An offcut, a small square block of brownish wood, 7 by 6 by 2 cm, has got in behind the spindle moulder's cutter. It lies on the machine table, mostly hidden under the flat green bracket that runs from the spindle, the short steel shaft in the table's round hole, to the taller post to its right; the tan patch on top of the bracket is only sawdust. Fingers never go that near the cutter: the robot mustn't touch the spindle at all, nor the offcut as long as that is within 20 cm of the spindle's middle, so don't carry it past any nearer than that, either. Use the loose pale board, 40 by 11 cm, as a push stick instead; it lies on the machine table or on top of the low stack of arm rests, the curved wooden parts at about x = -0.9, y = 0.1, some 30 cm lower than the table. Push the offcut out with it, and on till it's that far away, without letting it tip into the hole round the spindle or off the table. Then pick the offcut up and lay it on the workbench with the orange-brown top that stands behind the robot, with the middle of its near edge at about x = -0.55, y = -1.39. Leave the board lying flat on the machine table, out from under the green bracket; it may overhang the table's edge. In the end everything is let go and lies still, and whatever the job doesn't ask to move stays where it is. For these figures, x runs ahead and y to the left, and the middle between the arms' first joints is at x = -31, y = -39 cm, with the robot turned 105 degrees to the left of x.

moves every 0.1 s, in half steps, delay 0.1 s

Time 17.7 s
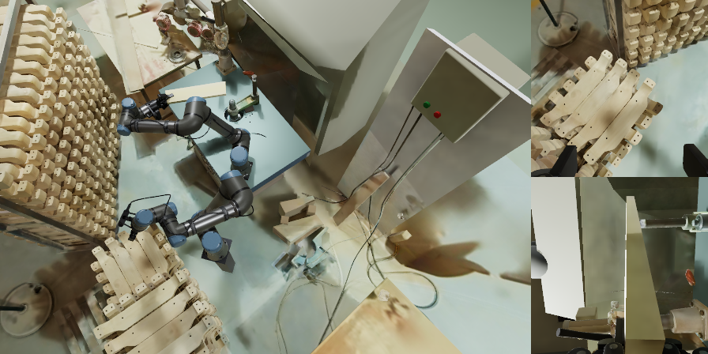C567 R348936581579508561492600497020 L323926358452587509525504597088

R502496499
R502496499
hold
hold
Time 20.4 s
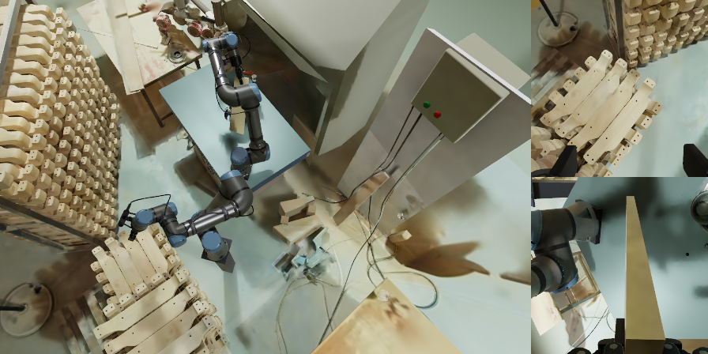C567 R457952618523570433502569573020 L323926358452587509525504597088

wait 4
R511502496500506500490
R543500484498516501490
R588498460497534499490
R630492436497550499490
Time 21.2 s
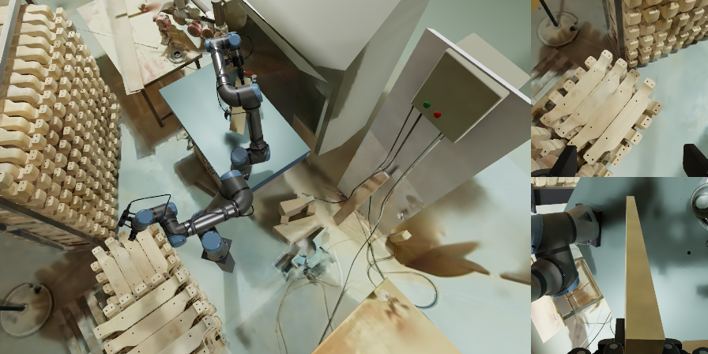C567 R462952616519570431507569572020 L323926358452587509525504597088

R654490409497564499490
R666490385496574501490
R663490361494582502490
R652492344494586502490
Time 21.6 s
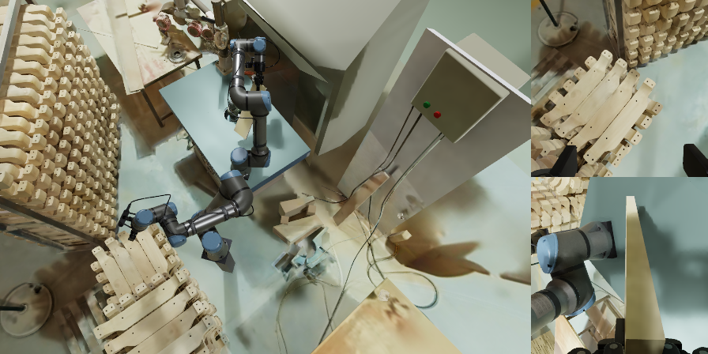C567 R489951599490568428535571562020 L323926358452587509525504597088

R634494334494588500490
R611496331494586500490
R586496339493582503490
R560496355495572504490
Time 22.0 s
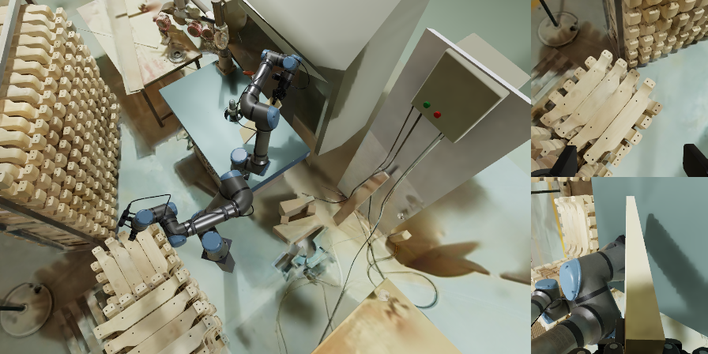C567 R513950570452565441561573532020 L323926358452587509525504597088

R539498378495560504490
R523500408496546501490
R513500444496530501490
R506500476498514501490
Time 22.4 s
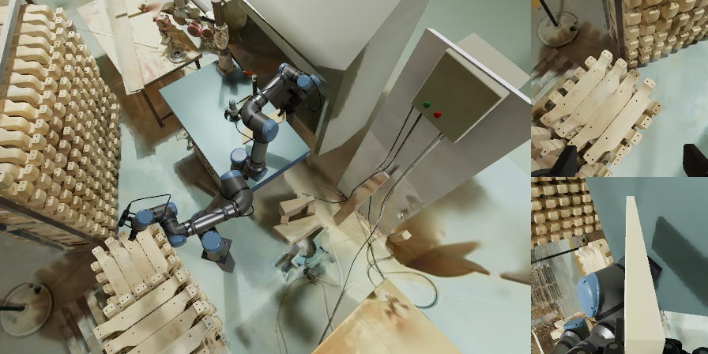C567 R520950549433562460566575506020 L323926358452587509525504597088

R502500493
hold
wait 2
R501516497501506504490
R506562493503520518490
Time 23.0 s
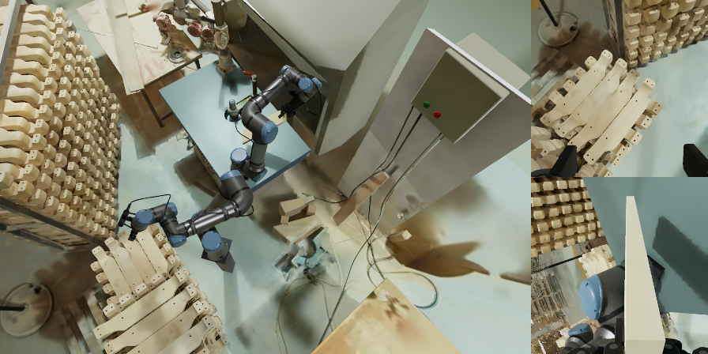C567 R521950547431562463566575503020 L323926358452587509525504597088

R511626485507542536490
R515680471513564551490
R509708456519582557490
R500712442523592555490
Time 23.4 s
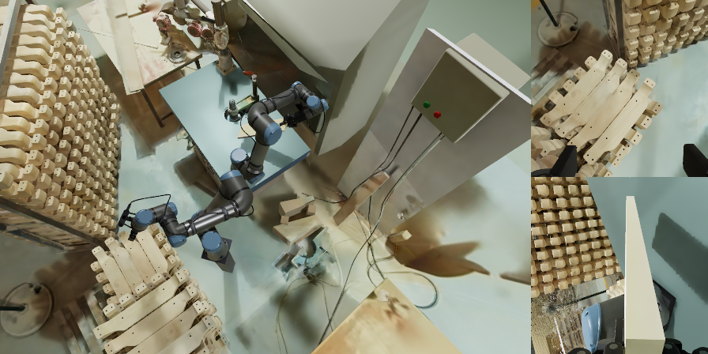C567 R522974543411545489546588492020 L323926358452587509525504597088

R487696437525596548490
R477664440523590538490
R475624452517574528490
R480576471510548515490
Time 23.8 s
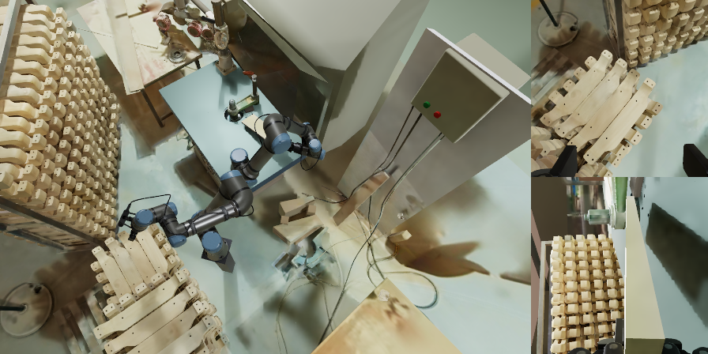C567 R520999532413516546512599489020 L323926358452587509525504597088

R491534486505522507490
R497508497501506502490
hold
hold
